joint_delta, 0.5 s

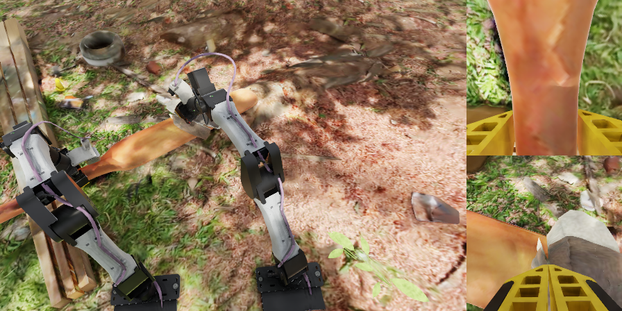R joints 25 131 130 -41 -21 -17, 528 94 228, 49 62 -62, 79 -62 0, 0. L joints 36 111 102 -77 12 93, 328 416 165, 19 -13 -97, -83 -54 -9, 47. Camera -158 -41 918, 57 -4 -82, -8 -100 -1

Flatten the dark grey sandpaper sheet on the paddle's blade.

R508533512525513514500 L500500500500500500492
